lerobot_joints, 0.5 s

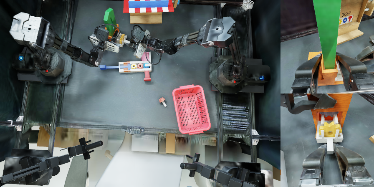R joints -15 31 26 8 -31 -5, 153 72 27, 28 85 -45, 95 -31 0, 14. L joints -4 12 51 -85 -68 28, 180 149 92, 90 -32 -30, -33 -94 0, 28. Camera -311 -21 1048, 18 1 -98, 6 -100 0
{"right_j1.pos": -14.9, "right_j2.pos": 30.9, "right_j3.pos": 25.5, "right_j4.pos": 7.6, "right_j5.pos": -30.5, "right_j6.pos": -4.6, "right_grip.pos": 23, "left_j1.pos": -4.0, "left_j2.pos": 12.4, "left_j3.pos": 51.4, "left_j4.pos": -84.6, "left_j5.pos": -68.5, "left_j6.pos": 28.0, "left_grip.pos": 47}

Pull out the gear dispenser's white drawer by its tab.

{"right_j1.pos": -14.8, "right_j2.pos": 30.7, "right_j3.pos": 25.9, "right_j4.pos": 8.0, "right_j5.pos": -29.6, "right_j6.pos": -4.9, "right_grip.pos": 4, "left_j1.pos": -4.3, "left_j2.pos": 12.8, "left_j3.pos": 50.7, "left_j4.pos": -86.6, "left_j5.pos": -68.6, "left_j6.pos": 29.7, "left_grip.pos": 25}
